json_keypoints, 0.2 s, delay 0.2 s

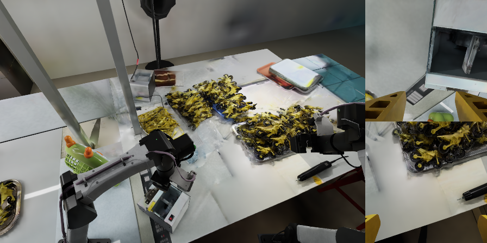R 273 -441 308, 48 1 -88, 0 -100 -1, 94. L 194 72 200, 3 -6 -100, -90 44 -5, 46. Camera -78 44 852, 65 -4 -76, -2 -100 3
{"right": {"points": [215.1, -442.2, 413.0, 273.1, -384.2, 308.5, 272.6, -498.2, 307.2]}, "left": {"points": [190.6, 79.6, 319.9, 164.6, 87.1, 198.4, 224.0, 57.8, 202.0]}}

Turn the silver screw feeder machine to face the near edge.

{"left": {"points": [185.7, 56.1, 312.0, 161.4, 67.8, 190.6, 216.7, 32.8, 193.8]}}
